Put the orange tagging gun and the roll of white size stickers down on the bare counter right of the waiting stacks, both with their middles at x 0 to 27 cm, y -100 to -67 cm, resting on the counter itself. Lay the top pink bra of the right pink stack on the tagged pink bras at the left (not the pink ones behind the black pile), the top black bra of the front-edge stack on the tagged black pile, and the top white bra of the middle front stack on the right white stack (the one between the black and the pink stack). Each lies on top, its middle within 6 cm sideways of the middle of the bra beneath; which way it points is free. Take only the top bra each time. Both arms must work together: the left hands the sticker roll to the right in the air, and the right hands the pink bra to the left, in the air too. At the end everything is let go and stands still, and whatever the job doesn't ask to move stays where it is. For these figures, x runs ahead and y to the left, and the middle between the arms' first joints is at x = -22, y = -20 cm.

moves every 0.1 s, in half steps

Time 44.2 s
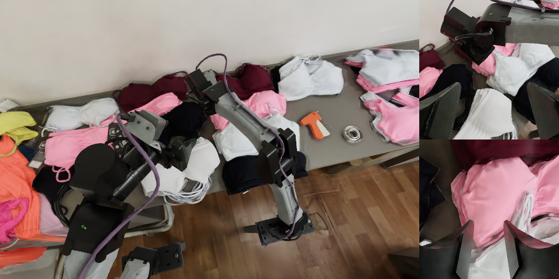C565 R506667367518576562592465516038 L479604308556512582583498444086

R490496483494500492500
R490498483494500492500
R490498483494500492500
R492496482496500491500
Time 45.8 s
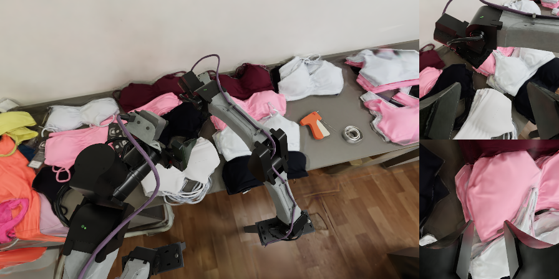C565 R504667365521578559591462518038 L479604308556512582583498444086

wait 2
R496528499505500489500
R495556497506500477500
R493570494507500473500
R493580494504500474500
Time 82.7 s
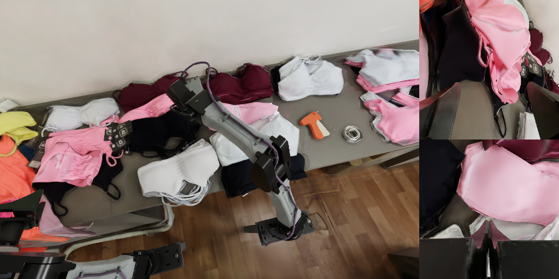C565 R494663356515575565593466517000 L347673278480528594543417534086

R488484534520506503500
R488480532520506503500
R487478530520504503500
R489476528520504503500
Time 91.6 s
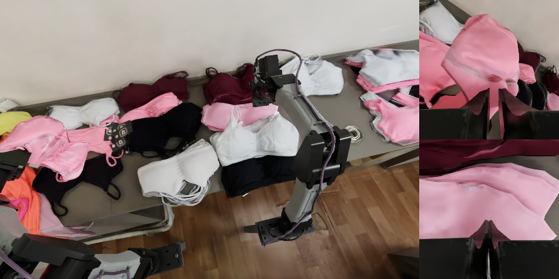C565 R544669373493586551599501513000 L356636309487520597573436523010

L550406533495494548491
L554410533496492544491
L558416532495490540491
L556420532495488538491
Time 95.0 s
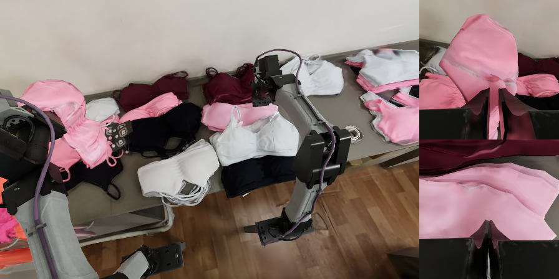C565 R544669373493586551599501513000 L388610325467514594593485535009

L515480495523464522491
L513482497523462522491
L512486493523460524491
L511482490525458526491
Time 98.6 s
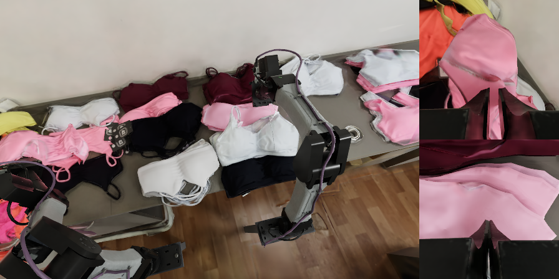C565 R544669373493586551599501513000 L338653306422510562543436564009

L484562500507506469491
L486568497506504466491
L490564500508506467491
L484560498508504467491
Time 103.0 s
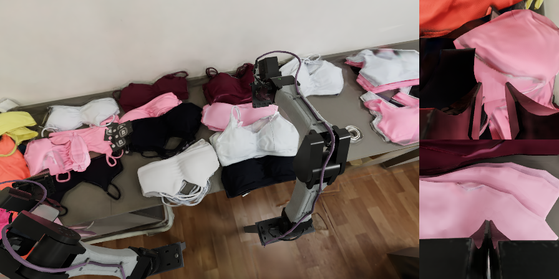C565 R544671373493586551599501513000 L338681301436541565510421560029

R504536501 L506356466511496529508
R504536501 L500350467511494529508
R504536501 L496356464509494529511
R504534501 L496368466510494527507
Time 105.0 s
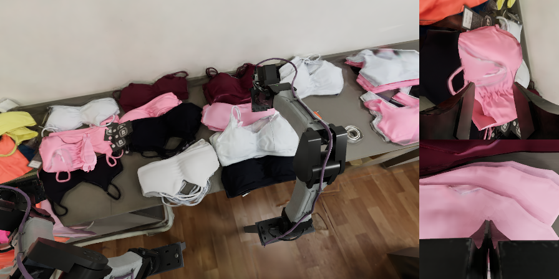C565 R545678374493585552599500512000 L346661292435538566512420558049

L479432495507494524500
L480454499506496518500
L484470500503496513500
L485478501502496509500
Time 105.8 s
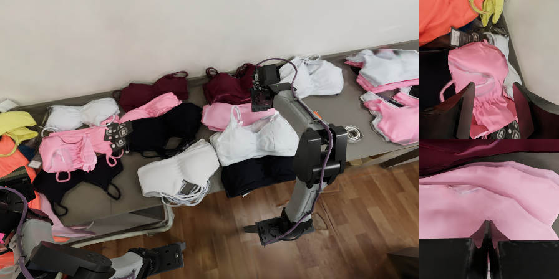C565 R545678374493585552599500512000 L343652292430527566521419556049

L502506500
L502506500
L502506500
L502504500
L502504500
L502504500
L502504500
L502504500
L502504500
L502506500
L502504500
R500506500 L502504500
R500512498 L502504500
R500514500 L502504500
R499514504 L502504500
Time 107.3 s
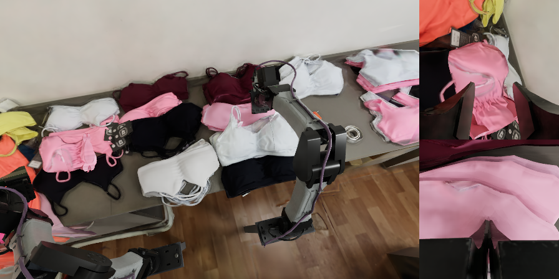C565 R546681372494587550599500513000 L343652292430527566521419556049

R498510510 L502504500
R498506510506500501500 L502504500
R498508510506500501500 L502504500
R497510512506500501500 L502504500
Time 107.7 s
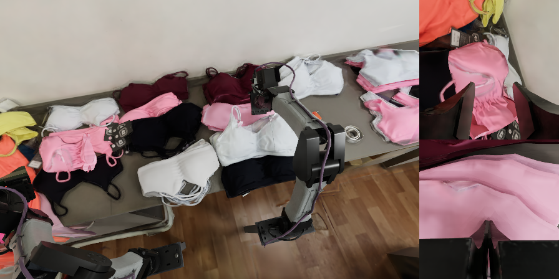C565 R546682372494587550599500513000 L343652292430527566521419556049

R500500500500500500500 L502504499
R500500500 L500504498
R500498500 L500504498
R500496500 L502504500
R500494498 L502504500
R500492498 L502504500
R500490498 L500504498
R501488496 L500504498
R501488496 L500504500
R503490503 L502504500
R506490510
R508492516
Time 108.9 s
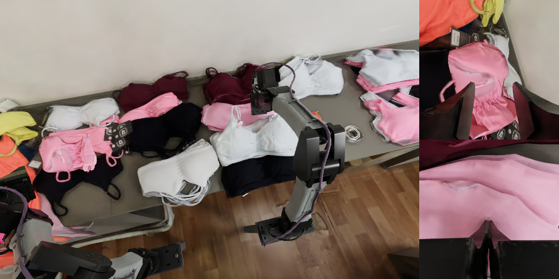C565 R546683372493587549599501513000 L343652292430528566520419556049

R511492523
R511494529
R513496532
R515496532
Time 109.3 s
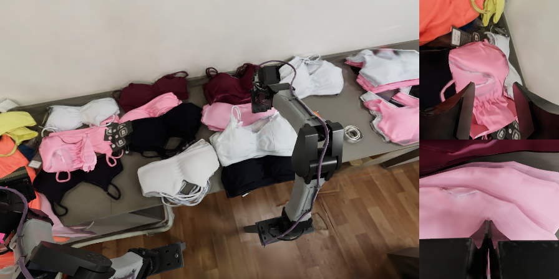C565 R546683375492587548599502513000 L344652292430528566520419556049

R515496530
R517496531
R517496531
R519498531
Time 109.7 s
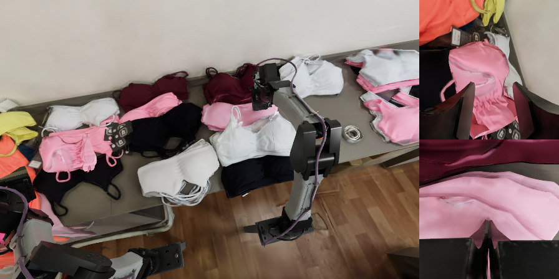C565 R547683378491587548599503513000 L344652292430528566520419556049

R517500531
R518500529
R518500527
R518500527
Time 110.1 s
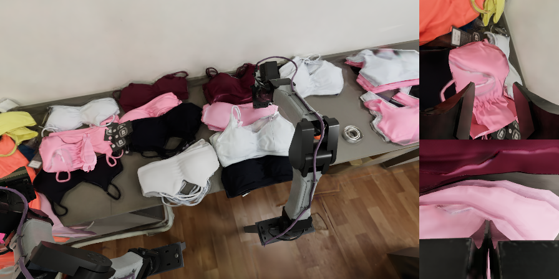C565 R548684381491587549599503514000 L344652292430528566520419556049

R519500525
R516498520
R515498514
R516498512
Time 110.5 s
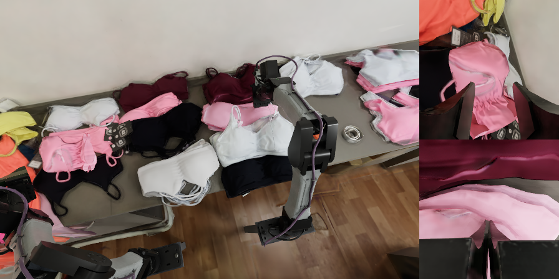C565 R548684382490587549599503514000 L344652292430528566520419556049

R516498512
R500500500500500500500
R500500500
hold
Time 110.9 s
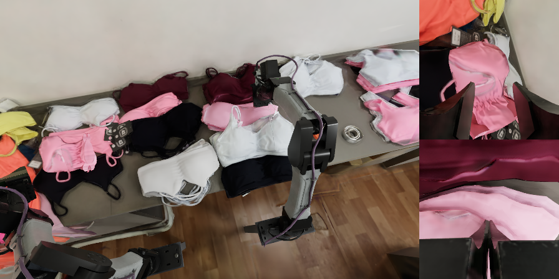C565 R548684383491587549599503514000 L344652292430528566520419556049

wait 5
R501470496
R499438494
R496410489500498498500
R491394486
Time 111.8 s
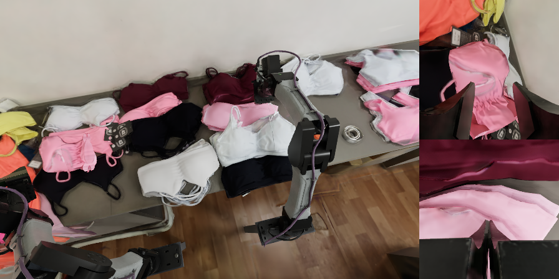C565 R549678383491587549599503514000 L344652292430528566520419556049

R472386473503490495500
R454378462504484491500
R436372452508480485500
R416366447512474484500
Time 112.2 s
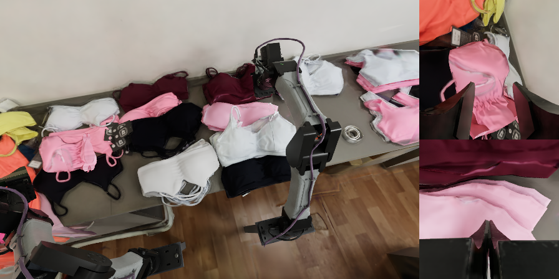C565 R544665381491587549598499520000 L344652292430528566520419556049

R409382441514474485500
R417392441514476485500
R431402446515480487500
R429412452517480488500
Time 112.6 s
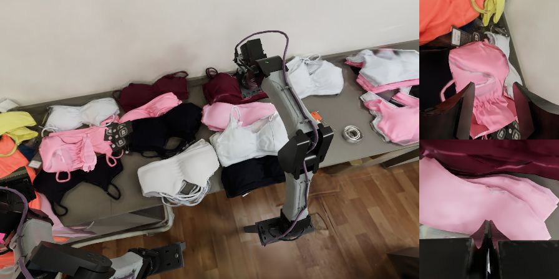C565 R530658375491587549594492533000 L344652292430528566520419556049

R425424451519480488500
R433430455519482490500
R428432456521482491500
R426440456521484491500
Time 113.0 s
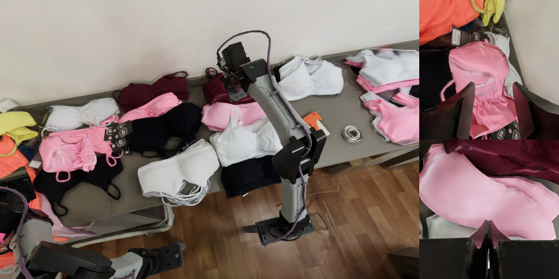C565 R519655370491586551589485542000 L344652292430528566520419556049

R436446460518486492500
R430454458518484492500
R428460458518484492500
R433464461518484492500
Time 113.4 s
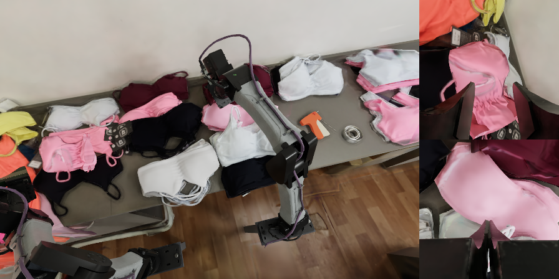C565 R507655364491585552584478550000 L344652292430528566520419556049

R431480463516484494500
R434498468516484494500
R436510468514486493500
R441524471512488493500
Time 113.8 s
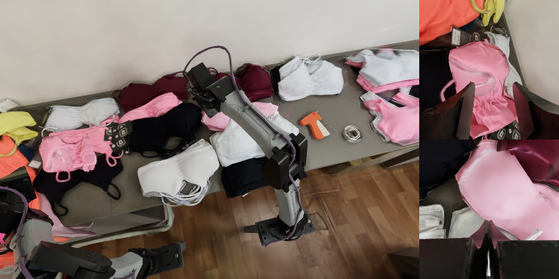C565 R498660358491585552577473557000 L344652292430528566520419556049

R446530477512490495500
R459530484509492496500
R462542487507494496500
R462552487507494496500
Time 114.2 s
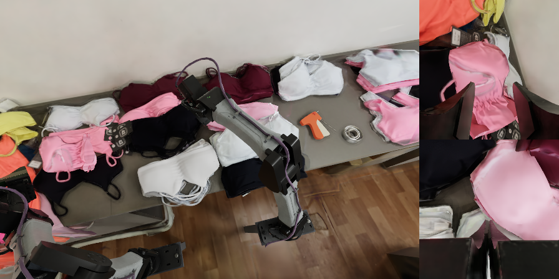C565 R494667355492585552574470560000 L344652292430528566520419556049

R461564484506492493500
R463572485503494495500
R465566492505494497500
R472560497508496500500
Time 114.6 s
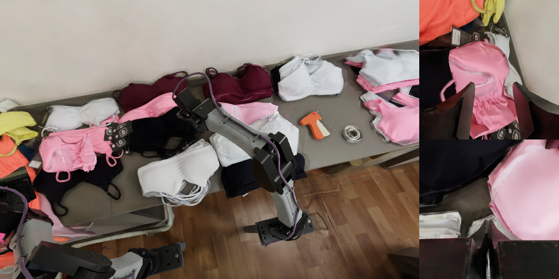C565 R491679352495587549571468563000 L344652292430528566520419556049

R478558499510498502500
R479560501510498502500
R477560503509498504500
R486540509511498505500
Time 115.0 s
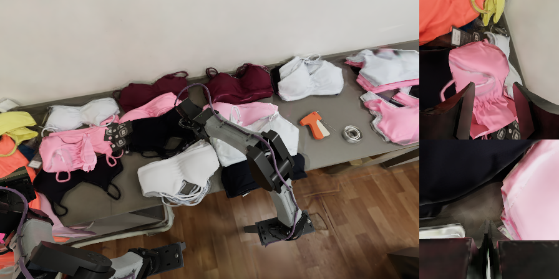C565 R492692352495587549570468563000 L344652292430528566520419556049

R496520516511498505500
R503498521511498505500
R510486527509498504500
R518484527507500504500
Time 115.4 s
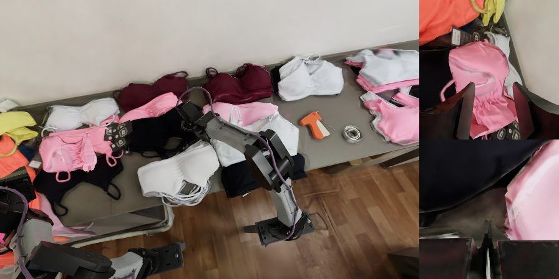C565 R493695354495586551570467564000 L344652292430528566520419556049

R523482526507500504500
R513484515505498505500
R511480513505498505500
R513474513507498504500
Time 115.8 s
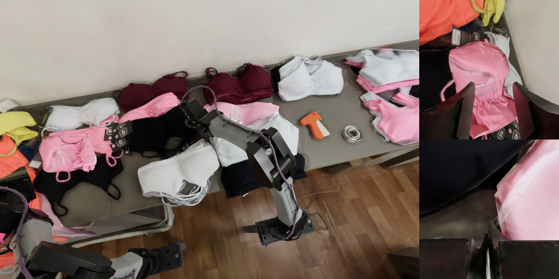C565 R496696356494586550569468564000 L344652292430528566520419556049

R519472517507500504500
R517470516508502502500
R521468517508502502500
R522466520510502502500
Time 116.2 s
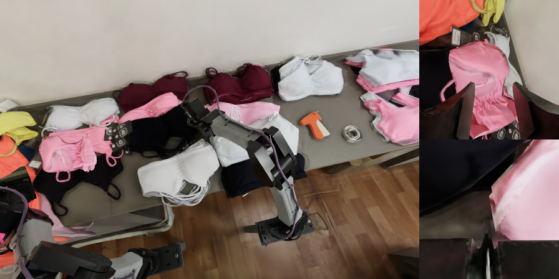C565 R497697357493587549569468565000 L344652292430528566520419556049

R524466520510502502500
R524464518510502502500
R522462518510504502500
R523462516510504502500
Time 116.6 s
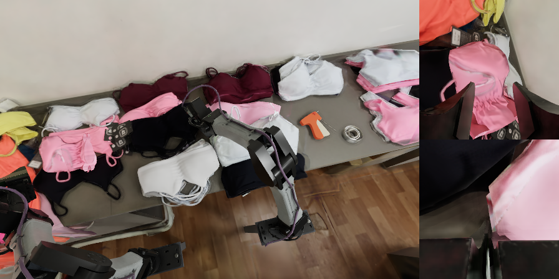C565 R497697358492587549568469566000 L344652292430528566520419556049

R523464516510506500500
R523464516510506500500
R523464514510506500500
R521462513510506500500
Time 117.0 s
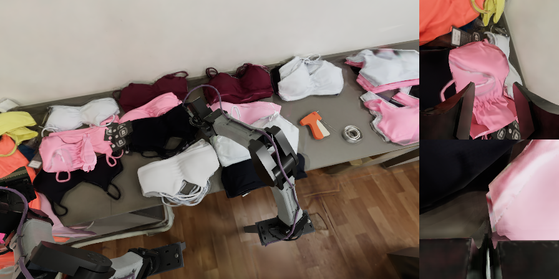C565 R498697358491587549568469566000 L344652292430528566520419556049

R520464513508506500500
R510468511508504500500
R501472506508502500500
R497472503506500499500
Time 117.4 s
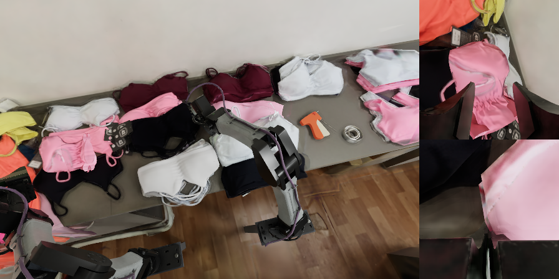C565 R501695359492586551570469564000 L344652292430528566520419556049

R498478501
R496484501
R496490501
R496494499
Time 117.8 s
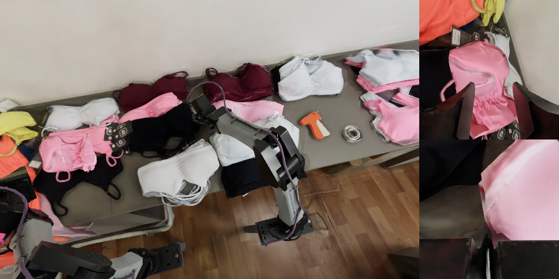C565 R501694360492585552570468563000 L344652292430528566520419556049

R496494501
R496494501
R498494501
R498494501
R496494501
R495496503
R497496503
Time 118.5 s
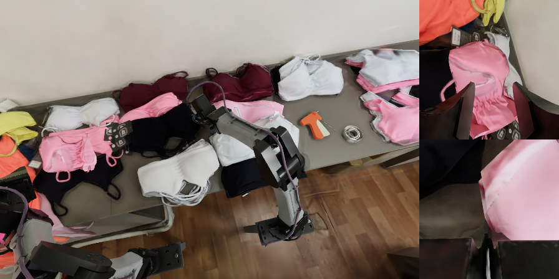C565 R501693359493585552570467563000 L344652292430528566520419556049

R497496503
R497498503
R497498503
R497498503
R487472495 L526486496494510501500
R477446484 L551472492490518500500
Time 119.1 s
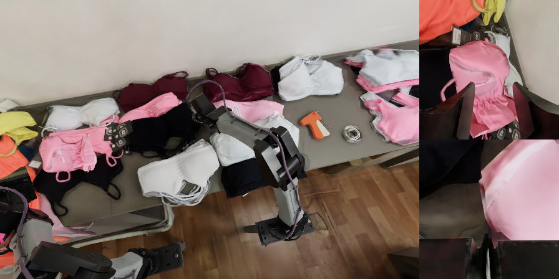C565 R501691360494585552570466563000 L345652292431529566519420556049

R478420478501502504500 L573462495485524501500
R481412469498504508500 L586458502483530502500
R487438460490504508500 L581474507484530500500
R493462453482504506500 L583496524485530494500
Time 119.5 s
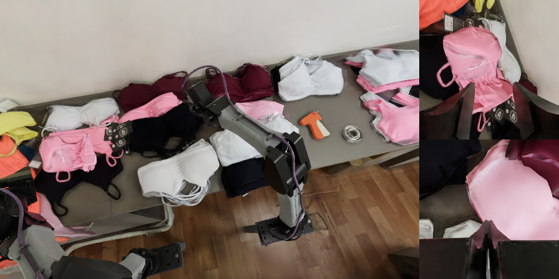C565 R499672361492580559572464559000 L354645290436532570525423559049

R495478452478504505500 L588504544485530492500
R493486451476504505500 L588502552487530493500
R494474449478504507500 L586500552489528493500
R494462447479502511500 L581500548489524495500
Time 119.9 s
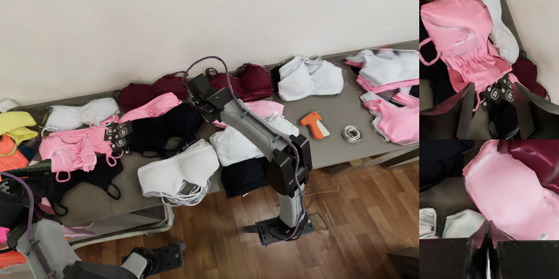C565 R500665359493582557574466558000 L366647297446538575529425559049

R494470447479502511500 L566498541491520496500
R505470444478502513500 L561498539490518498500
R516474440475504517500 L555496536492514498500
R525480440473504516500 L555492538492514500500
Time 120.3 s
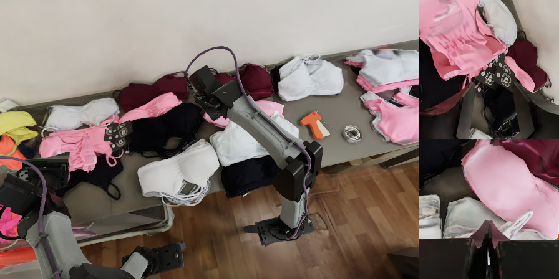C565 R503652353491582557577469556000 L378649305457545578532426560049

R534484442473504518500 L562486542494516501500
R546494447474506521500 L565486544492516498500
R535512455475504519500 L551482537496514499500
R538528452473504516500 L555482536496514499500
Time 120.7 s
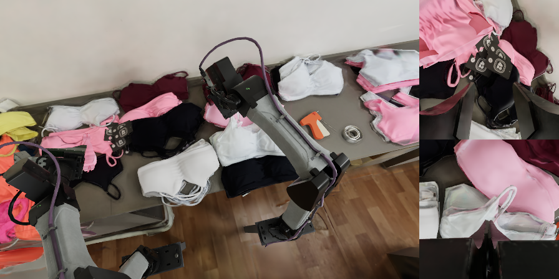C565 R512643349488582556581475554000 L388650311465548580536428559049

R536538451470502515500 L560486535495514497500
R529548456470502513500 L556486532495512497500
R537540455472502516500 L562484533495514497500
R543534451473502520500 L565488530493512496500
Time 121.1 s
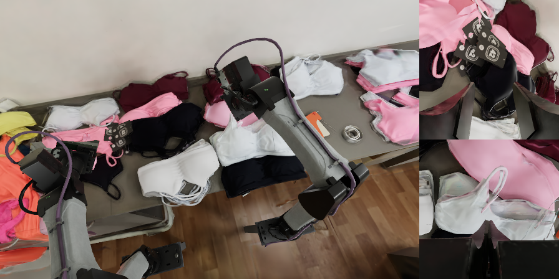C565 R520642345487583554584480551000 L397651316472552581540430559049

R534534455473500518500 L556488526495510497500
R538528454473500518500 L562490523495512497500
R538530452473498520500 L565490522492512498500
R532538454471496518500 L559486520494512499500
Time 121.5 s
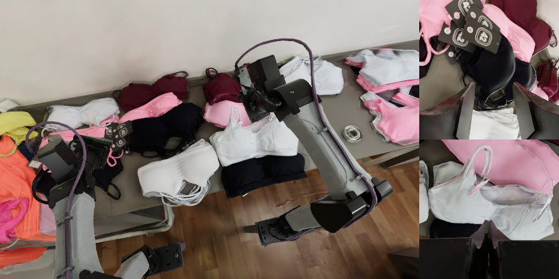C565 R531639341484583553587486547000 L407652319479556580543432559049

R538536454473496518514 L568484518494514499500
R534534453473494520505 L570488515492514498500
R522538458473494518500 L561488511492512498500
R524538459475494519500 L568486508492514498500
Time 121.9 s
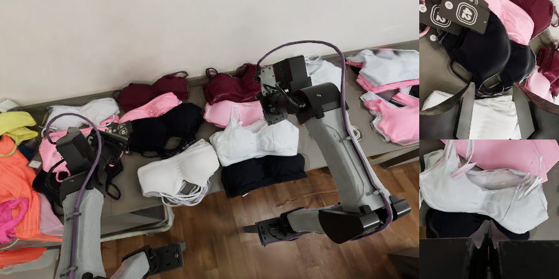C565 R543636337483584552590492543000 L420653322488560579549434557049

R522540458474494521505 L571486505492512500500
R513542462474492521506 L561486504494510501500
R517540465476494521507 L566486501494512501500
R515540464478492522506 L568484500494512501500
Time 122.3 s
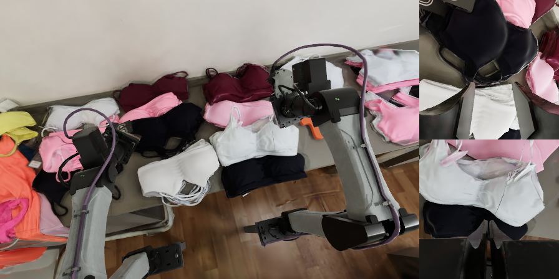C565 R550636334481584551591496541003 L430654323493563577553437557049

R507544469476492521500 L558482499496510501500
R511542470478494522505 L566482497496514501500
R511542470480492524505 L567484494494512501500
R505542472480492524500 L555482495496510501500
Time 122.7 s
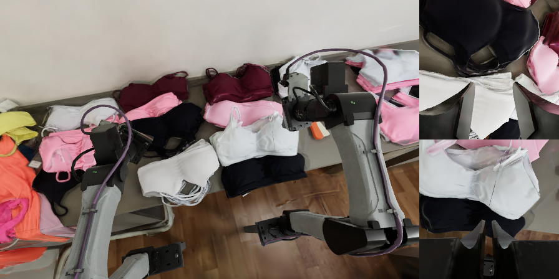C565 R558637331480585550593500538008 L442655323500567574558440554049

R507542473482492524500 L564482491494512501500
R507542473481492526500 L567484487493514502500
R500544475482492524500 L556482489495510503500
R504542476484492525508 L563484484493514502500
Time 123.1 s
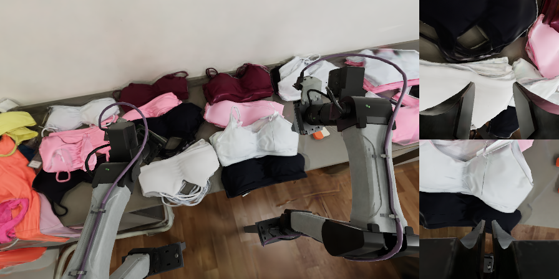C565 R565638328479585549594503535010 L453655321506570571564442551049

R504544476485492527508 L562486480493512504500
R495542478485492527505 L551484483495510503500
R503542480485494527506 L559486477493514504500
R503544480487492530506 L560486471493514504500
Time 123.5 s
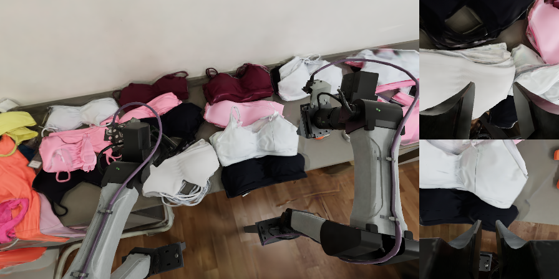C565 R570639326478584549594505534018 L461656319509572569568445549049

R494542482487492528500 L546484478495510505500
R498544481487492530506 L555486470495512505500
R500542482491492531506 L554486466492512506500
R511546480490494533510 L566484456492516508500
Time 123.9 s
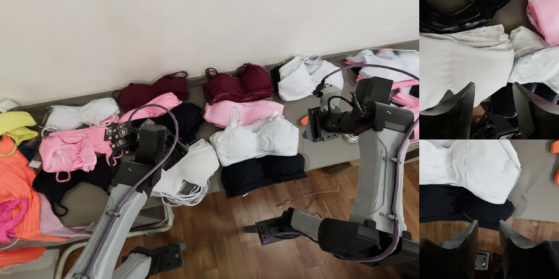C565 R577641324477584549594508532027 L471656314513575565574449544049

R517550479490496535507 L574482450492520508500
R515550481492494535510 L566486448491518510500
R514552483493494537507 L563488445491518510500
R516562485490494541510 L558488446493516511500
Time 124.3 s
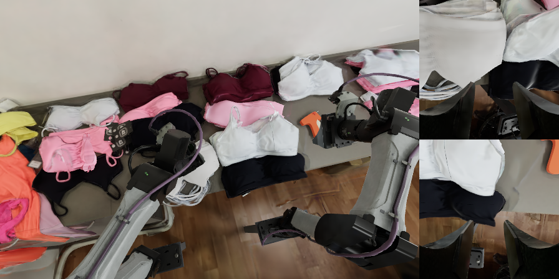C565 R588644320477583551596510527040 L485656305519579559582455534049

R519570488490494543507 L558490446493516511500
R515588489483494543507 L554494453493514511500
R509600490481494545500 L549498458493512511500
R498596493481492543500 L538502470492506508500
